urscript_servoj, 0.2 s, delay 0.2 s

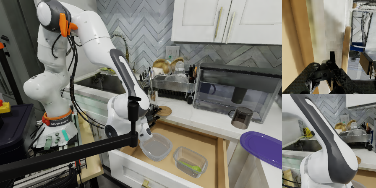R joints -31 17 -21 -138 102 103 -65, 491 -258 248, 89 39 -25, 23 9 97, 48. Camera 110 -771 664, 42 80 -42, 89 -46 0
servoj([-0.5331, 0.3043, -0.3664, -2.4100, 1.7729, 1.7922, -1.1271])
rq_move(117)

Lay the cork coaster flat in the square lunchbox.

servoj([-0.5225, 0.2734, -0.3566, -2.4112, 1.7772, 1.8180, -1.1040])
rq_move(242)
